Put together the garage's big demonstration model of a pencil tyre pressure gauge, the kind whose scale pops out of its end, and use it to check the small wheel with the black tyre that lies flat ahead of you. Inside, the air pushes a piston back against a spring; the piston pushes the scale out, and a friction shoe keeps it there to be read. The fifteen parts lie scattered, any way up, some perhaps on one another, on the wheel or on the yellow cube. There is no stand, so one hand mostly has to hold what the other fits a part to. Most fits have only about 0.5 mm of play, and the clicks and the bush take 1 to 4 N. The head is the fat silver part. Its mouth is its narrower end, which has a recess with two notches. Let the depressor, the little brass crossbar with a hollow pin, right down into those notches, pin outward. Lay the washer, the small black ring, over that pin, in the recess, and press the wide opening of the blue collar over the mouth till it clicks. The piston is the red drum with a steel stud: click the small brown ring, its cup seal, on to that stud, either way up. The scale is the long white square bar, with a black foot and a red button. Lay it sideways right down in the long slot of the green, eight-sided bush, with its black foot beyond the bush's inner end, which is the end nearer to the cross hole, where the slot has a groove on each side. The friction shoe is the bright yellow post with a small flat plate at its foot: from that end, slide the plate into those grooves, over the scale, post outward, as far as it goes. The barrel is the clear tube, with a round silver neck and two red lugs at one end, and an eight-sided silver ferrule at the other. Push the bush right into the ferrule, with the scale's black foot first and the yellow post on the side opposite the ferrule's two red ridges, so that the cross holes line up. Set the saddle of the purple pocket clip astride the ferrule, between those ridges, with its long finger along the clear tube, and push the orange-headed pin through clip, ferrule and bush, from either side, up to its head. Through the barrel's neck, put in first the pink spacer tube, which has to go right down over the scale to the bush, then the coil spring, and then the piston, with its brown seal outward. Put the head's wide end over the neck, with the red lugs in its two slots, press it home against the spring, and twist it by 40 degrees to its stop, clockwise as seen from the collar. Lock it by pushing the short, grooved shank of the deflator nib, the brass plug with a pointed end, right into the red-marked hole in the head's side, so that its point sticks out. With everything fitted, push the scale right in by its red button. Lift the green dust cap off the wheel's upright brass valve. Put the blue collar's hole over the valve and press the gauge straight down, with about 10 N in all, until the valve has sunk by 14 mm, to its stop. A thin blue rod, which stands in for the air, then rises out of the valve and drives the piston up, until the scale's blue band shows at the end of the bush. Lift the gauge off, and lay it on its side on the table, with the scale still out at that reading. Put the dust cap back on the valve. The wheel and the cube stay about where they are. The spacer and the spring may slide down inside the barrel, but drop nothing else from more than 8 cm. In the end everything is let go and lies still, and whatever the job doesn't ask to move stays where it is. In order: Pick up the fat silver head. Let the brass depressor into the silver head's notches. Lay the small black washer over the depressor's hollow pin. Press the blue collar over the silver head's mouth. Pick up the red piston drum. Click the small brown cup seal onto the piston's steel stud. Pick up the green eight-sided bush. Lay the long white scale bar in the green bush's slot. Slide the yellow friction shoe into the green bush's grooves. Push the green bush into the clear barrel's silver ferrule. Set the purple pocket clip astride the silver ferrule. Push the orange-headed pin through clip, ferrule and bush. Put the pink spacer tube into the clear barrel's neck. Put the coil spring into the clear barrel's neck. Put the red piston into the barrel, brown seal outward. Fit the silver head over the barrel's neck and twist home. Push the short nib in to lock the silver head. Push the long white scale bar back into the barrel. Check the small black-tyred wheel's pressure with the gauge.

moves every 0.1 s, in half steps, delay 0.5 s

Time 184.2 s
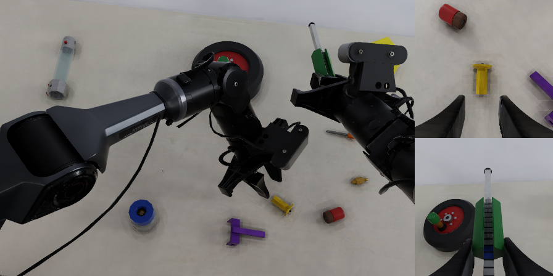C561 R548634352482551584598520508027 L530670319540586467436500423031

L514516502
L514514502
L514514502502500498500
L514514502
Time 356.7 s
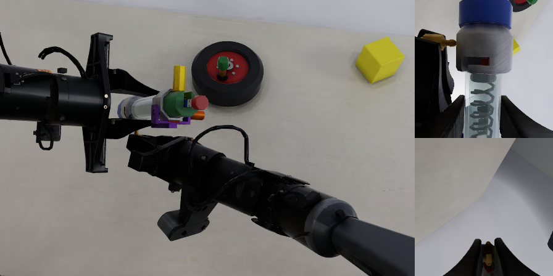C561 R476631321420533550446425461011 L486615326575559529504452587030

R498502500
R501500506
R501500510
R502496514
R500496516
R503498518
R504500516
R504502514
R506504513
R504504512
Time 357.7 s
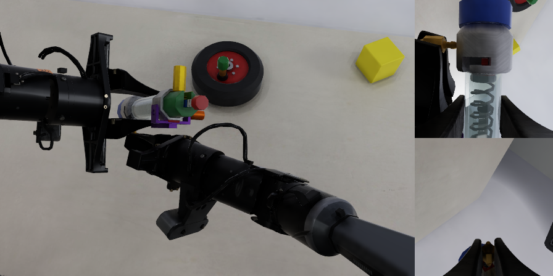C561 R475630321419533549446425461011 L486615326575559529504452587030

R504502512
R503502508
R503504504
R502504502
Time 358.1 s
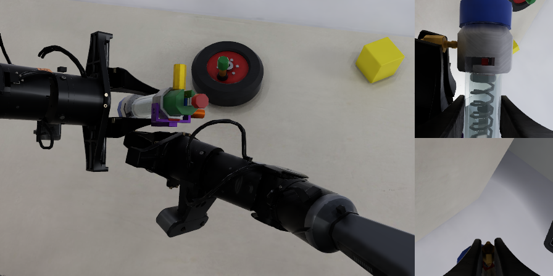C561 R475629322419533548446426460011 L486615326575558530503451587030

R500504500
hold
hold
R501498504
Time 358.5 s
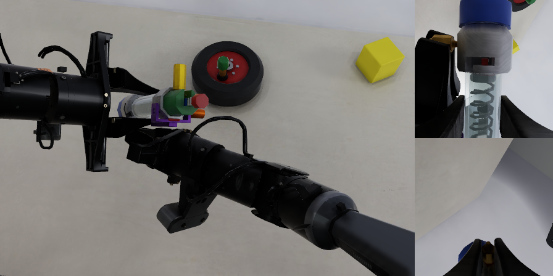C561 R476629323419532549446426461011 L486615326575558530503451587030

R501492510502500500490
R502488512
R502484516504500499490
R503480520506502501490
R503474522508502501490 L501500496
R506472523509504503490 L501500496
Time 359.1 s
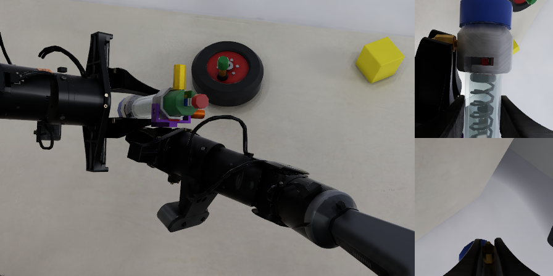C561 R476629323419533549446426461011 L486615326575559530503451587030

R506468525509504503490 L503502493
R506464527509504505490 L503502493
R507460531509504505490 L503502491
R508462527509504505490 L502504490
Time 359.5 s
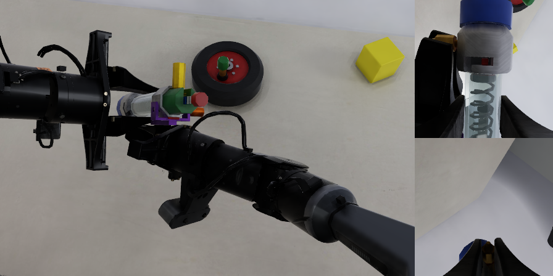C561 R475629324419533548446427459011 L485615327575558531502450587030

R508464525507506505490 L504506487
R508464523505508507490 L504506487496504501490
R508464523505508507490 L504506487496504501490
R508464523505508507490 L504506487496504501490
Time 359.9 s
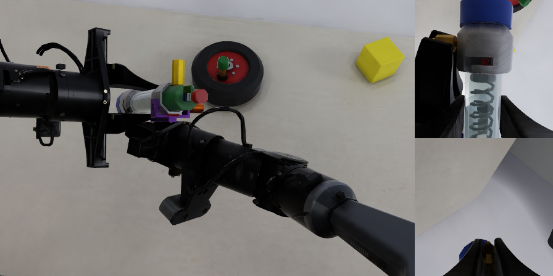C561 R475628326419533548445428456011 L485614328575558533501449586030

R508464523505508507490 L504506487496504501490
R508464523505508507490 L504506487496504501490
R508464523505508507490 L504506487496504501490
R506470515503508508490 L504506487496504501490
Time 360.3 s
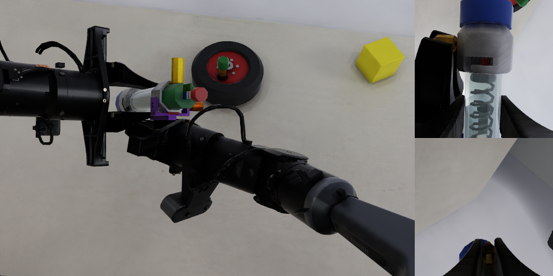C561 R475628326418533547445429456011 L485614328575558533501449586030

R505474507499510508490 L504506487496504501490
R505474507499510508490 L504506487496504501490
R504478501499510508490 L504506487496504501490
R504480497499510506490 L504506487496504501490
R503482495499508506490 L502504490
R506484497499508506490 L503504491
R506484497499508506490 L501502496
R509484503501506504490
R511484506501506504490
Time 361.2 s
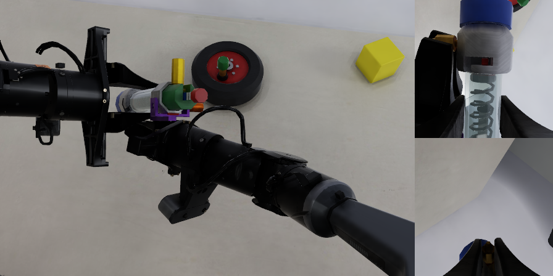C561 R475628325419533548446427459011 L485615328575558532502450586030

R511482508501506504490
R511482508501506504490
R511482508501506504490
R511482508501506504490
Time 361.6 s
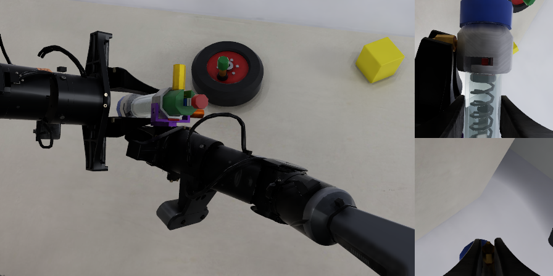C561 R475629324419533549446426461011 L486615326575559530503451587030

R511482508503506504490
R509484509503506504490
R505486507 L499498504
R503486508 L499498504
R503488506 L499500504
R503490504 L496502503
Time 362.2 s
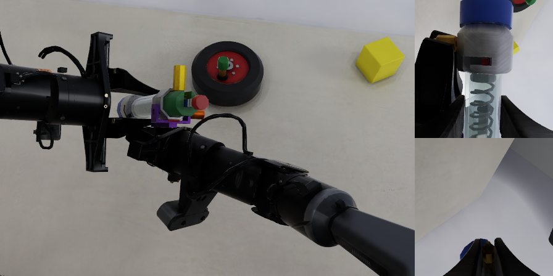C561 R476629324420533550445425462011 L486615326575559530504451587030

R501492504 L496504503
R501494504 L496504503
R501494504 L496504503
R500496502 L496504503
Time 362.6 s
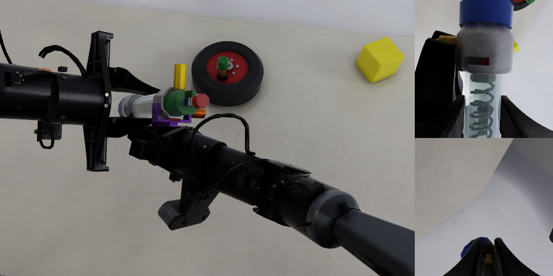C561 R477628324420533551445425462011 L486615326576558530503451587030

R498504498500498498490 L496504503
R493514495499496496490 L496504503
R493514495499496496514 L498504500
R493514495499496494508 L498504502
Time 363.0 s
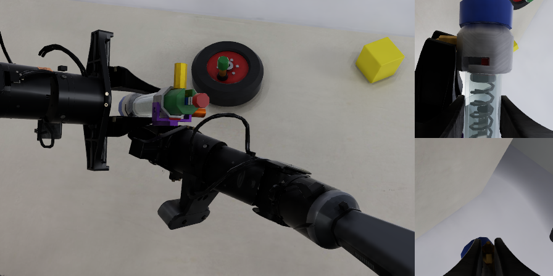C561 R477628324420532551445425462011 L486614326576558530503451587030

R493514495499496496500 L498504502
R490514489499494496500
R493514481499494496500
R496516474500494498500
R506512471
R509510468499494496500 L500496502
R511508468497494496500 L501494504
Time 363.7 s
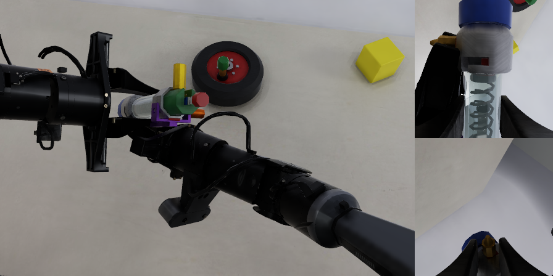C561 R477628325421533552445426462019 L486615326575558530502452588030

R509510468497494496500 L501494504
R508514471497492496500 L501494504
R506518471497492496500 L501494504
R505520469495492495500 L501494504
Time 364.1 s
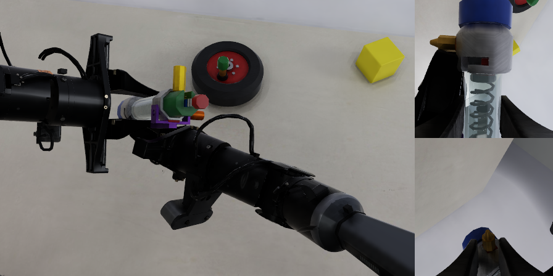C561 R479628324421532553444426462019 L486616326575559530503452588030

R503520469495492497500 L501494504
R498522470495490495500 L500494502
R492526473497490494500 L500496502
R490528473497490494500 L500496502
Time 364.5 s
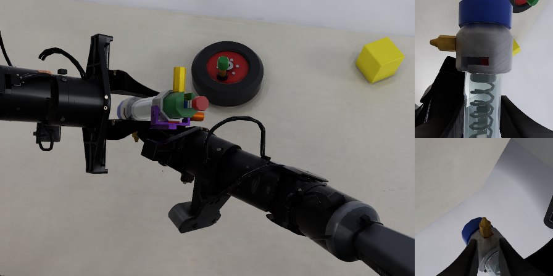C561 R482625323422531554444426462019 L486616326575559529504452587030

R490528473497490494500 L500496502
R490528473497490494500 L500496502
R489524477497490494500 L501496504
R489518483499492494500 L501496504
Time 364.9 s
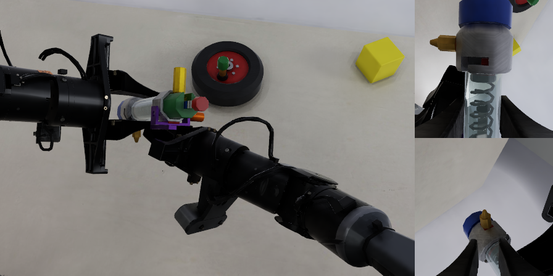C561 R484624322422531554445425463019 L486616325575559529504452588030

R492514489 L501496504
R495510495 L501496504
R498508498 L501498504
R498506500
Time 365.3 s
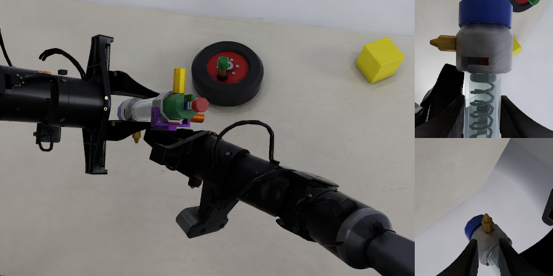C561 R484626321421532553445425463019 L486616325575559529504452588030

R500504500
hold
hold
hold
